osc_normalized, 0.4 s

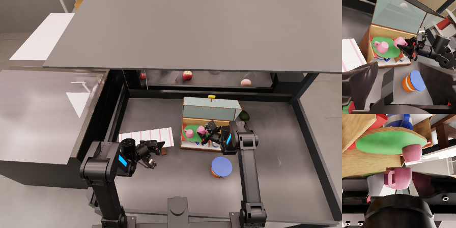R 511 -148 169, 65 65 -40, -65 74 15, 50. L 364 97 333, 60 -71 -38, -43 -68 59, 63. Camera -84 30 1219, 57 0 -82, -3 -100 -2

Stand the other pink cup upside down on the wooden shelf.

[0.018, -0.019, -0.063, -0.083, -0.165, -0.009, 0.13, 0.000, 0.000, 0.000, 0.000, 0.000, 0.000, -0.51]
